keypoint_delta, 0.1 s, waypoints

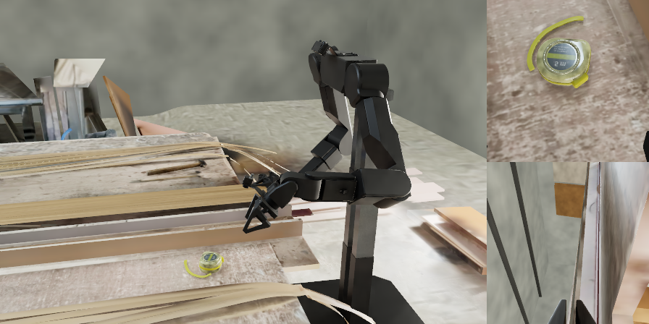R 46 772 1832, -88 -13 -46, -12 99 -5, 5. L 14 652 1272, -70 71 -1, 7 8 99, 99. Base. Camera 803, 0 34 94, 100 0 0

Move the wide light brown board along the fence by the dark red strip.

R488506471495509505497498506 L459520493507505504501507504 B499499500
